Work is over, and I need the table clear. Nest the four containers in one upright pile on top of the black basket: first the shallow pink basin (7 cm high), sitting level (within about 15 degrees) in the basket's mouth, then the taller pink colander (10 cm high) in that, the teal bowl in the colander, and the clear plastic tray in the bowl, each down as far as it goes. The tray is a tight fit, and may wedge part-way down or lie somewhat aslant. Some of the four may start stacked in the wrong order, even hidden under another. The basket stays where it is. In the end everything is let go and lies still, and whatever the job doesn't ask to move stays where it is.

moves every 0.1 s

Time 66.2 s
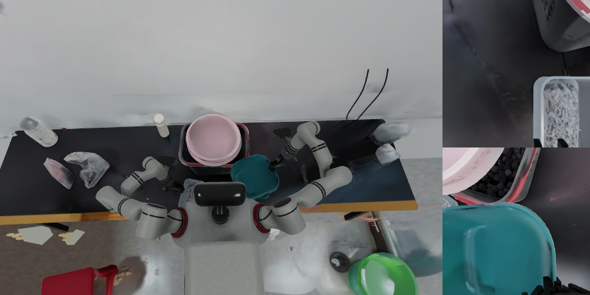C563 R563799368469594487587533535002e609734334 L445840352522597496595477481024e392755315

R479449510501509500498
R478450512501509500498
R474454517501511500498
R471457520501513500498
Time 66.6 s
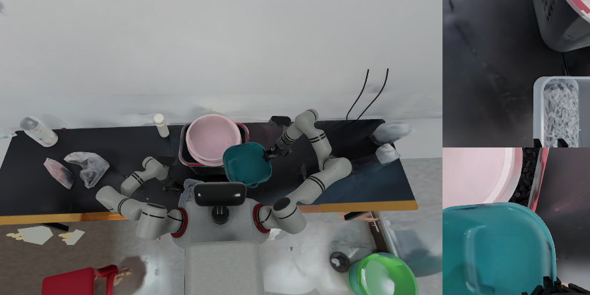C563 R553780373468594492592533519002e605724340 L445840352522597496595477481024e392755315

R471469521501512500498e484473516
R472480521501511500498e485478514
R475485521502511500498
R473490522502511501498
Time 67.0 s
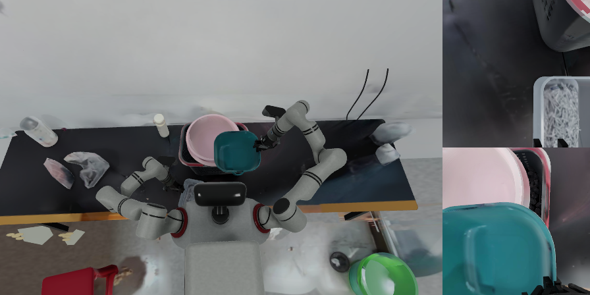C563 R542772381467594499594533502002e598717346 L445840352522597496595477481024e392755315

R472496524501512500498
R474498521500510500498
R473500520501510501498
R472504522501512501498
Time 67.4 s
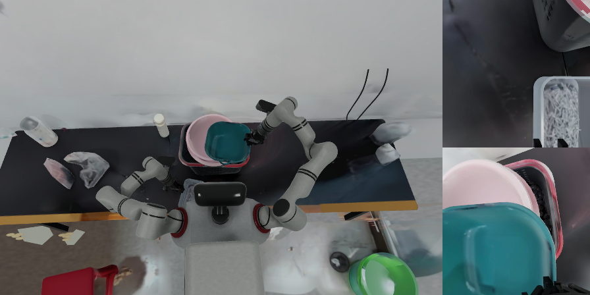C563 R532772389468595505593533484002e591716351 L445840352522597496595477481024e392755315

R476504519501510501498
R476506518500510500498
R474510520500513500498
R475508517501510501498
